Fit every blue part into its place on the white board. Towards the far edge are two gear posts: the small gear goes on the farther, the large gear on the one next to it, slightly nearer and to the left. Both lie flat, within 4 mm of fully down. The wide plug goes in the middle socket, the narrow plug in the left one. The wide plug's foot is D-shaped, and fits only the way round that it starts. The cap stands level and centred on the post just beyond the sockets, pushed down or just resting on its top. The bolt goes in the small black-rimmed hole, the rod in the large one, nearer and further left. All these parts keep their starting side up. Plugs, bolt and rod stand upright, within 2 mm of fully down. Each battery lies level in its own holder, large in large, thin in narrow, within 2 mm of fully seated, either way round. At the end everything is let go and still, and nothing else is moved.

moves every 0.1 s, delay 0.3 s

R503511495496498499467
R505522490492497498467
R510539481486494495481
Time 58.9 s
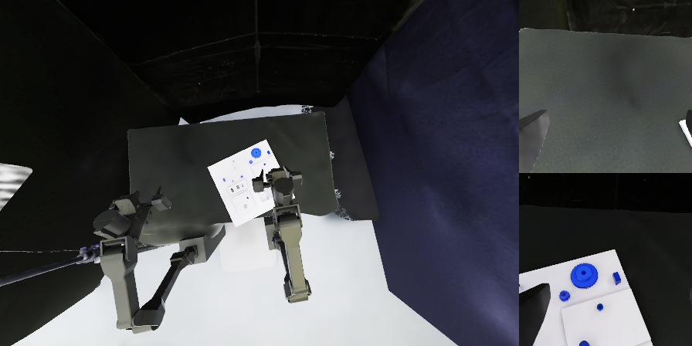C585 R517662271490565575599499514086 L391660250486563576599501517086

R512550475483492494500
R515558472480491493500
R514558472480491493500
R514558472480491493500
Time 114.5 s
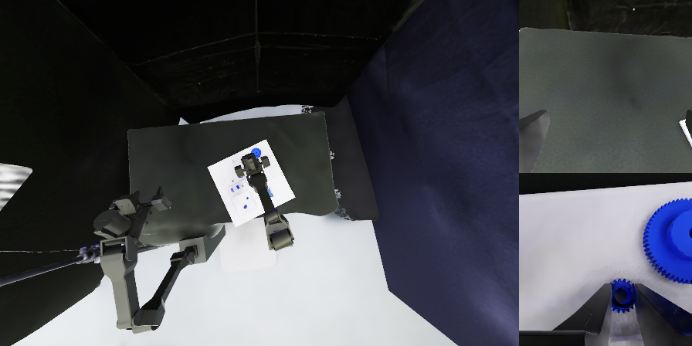C585 R490723288482585549594500535012 L391660250486563576599501517086

R451494500500488500490
R454502499500489500490
R463504500500492500490
R479507501500496500490
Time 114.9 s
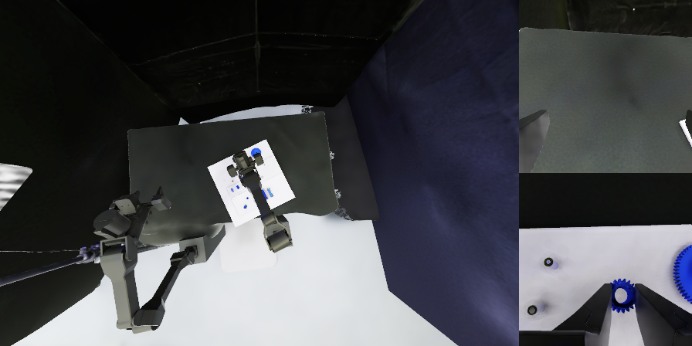C585 R478716289478585548590500543012 L391660250486563576599501517086

R488509500
R497507500
R499503500
hold
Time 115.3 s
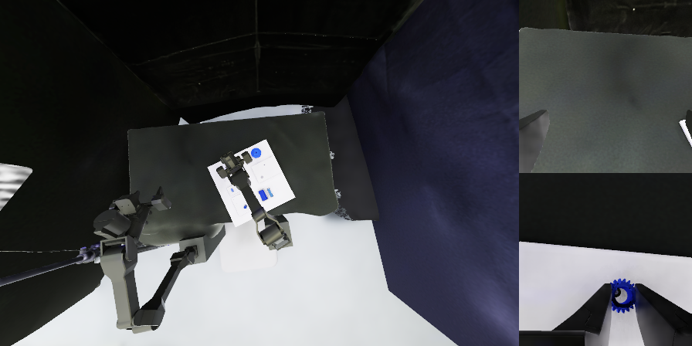C585 R465718289473585545586499551012 L391660250486563576599501517086

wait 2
R500502500
R501504500
R501505500
R500505500
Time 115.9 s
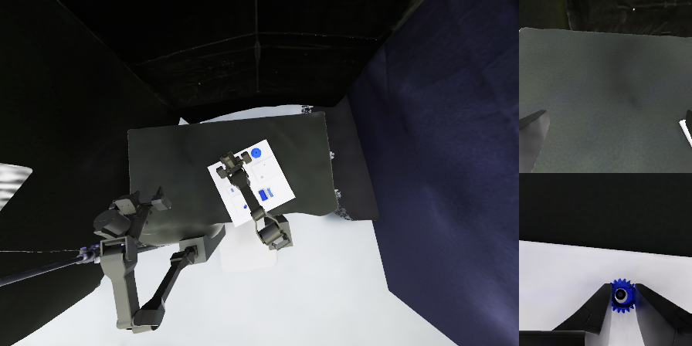C585 R465719289473585545586500552012 L391660250486563576599501517086

R500503500
R500504499
R500505499
R501504500
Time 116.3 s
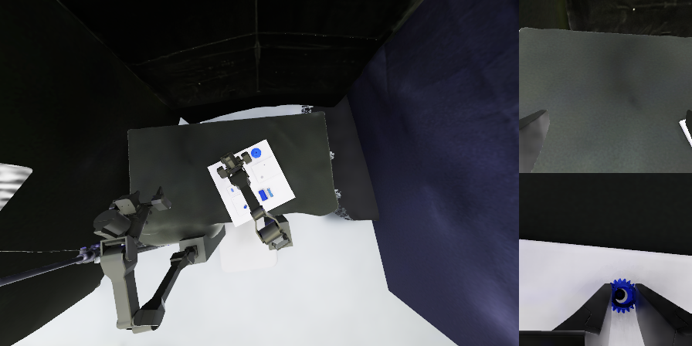C585 R465721289473585545586500552012 L391660250486563576599501517086

R501503500
hold
hold
hold
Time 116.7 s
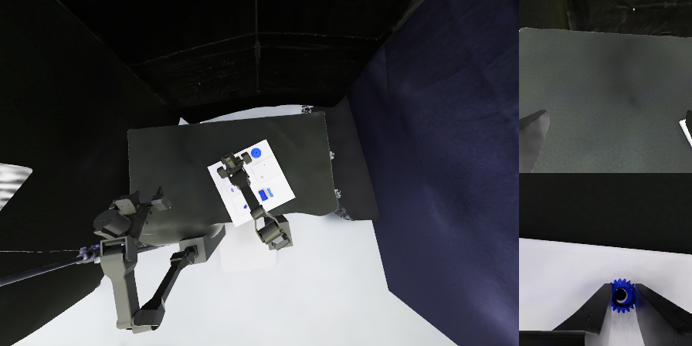C585 R465722289473585546586500552012 L391660250486563576599501517086

hold
R500502500
R500504500
R500504499
R501504499
R500505500
R500504500
R500504499
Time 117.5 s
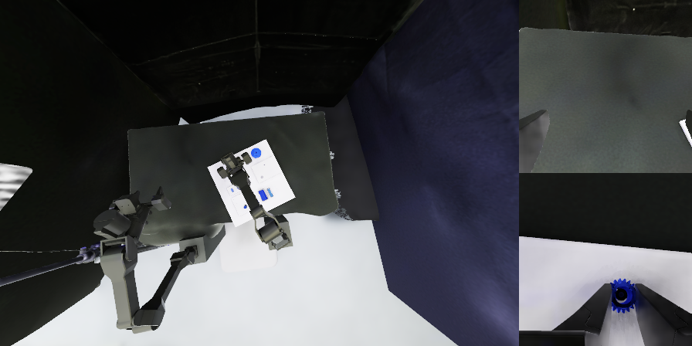C585 R465723289473585546586500552012 L391660250486563576599501517086

R501505499
R500505499
R500504499
R501502499
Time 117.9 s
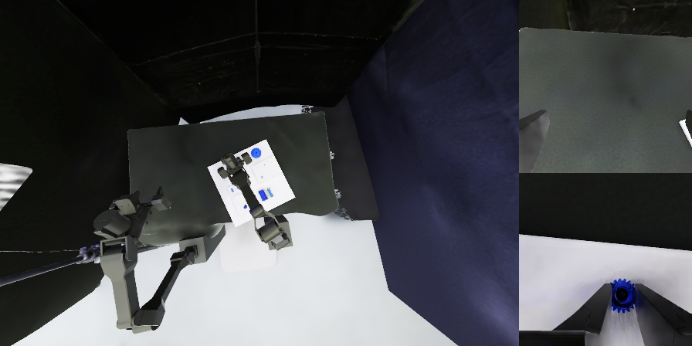C585 R465724289473585546586500552012 L391660250486563576599501517086

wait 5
R500500500500500500516
R500500500500500500516
R500500500500500500515
hold
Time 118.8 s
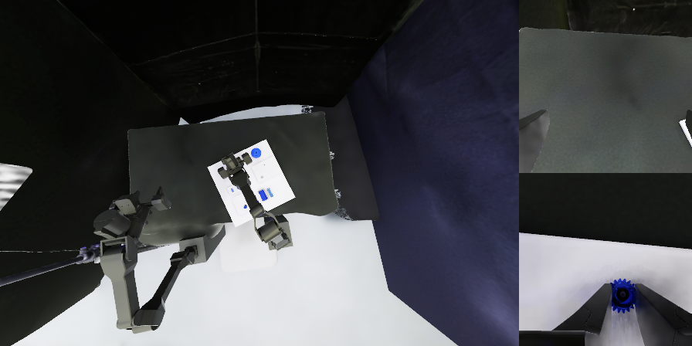C585 R465725289473585546586500552012 L391660250486563576599501517086

hold
hold
hold
hold
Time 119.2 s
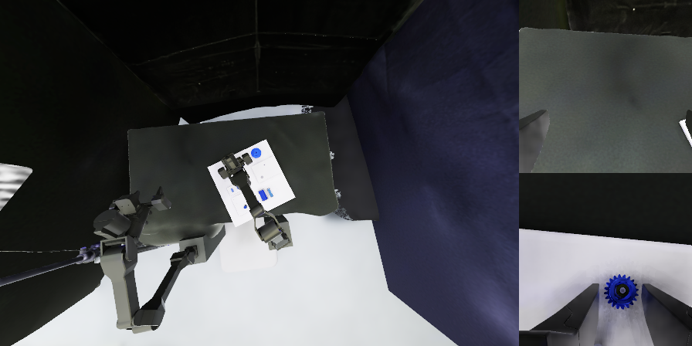C585 R465725288473585545586500552026 L391660250486563576599501517086

R500492500
R500483500
R507481501500501500527
R514483503500501501527
R533488506500507500514
R548490509500512500500
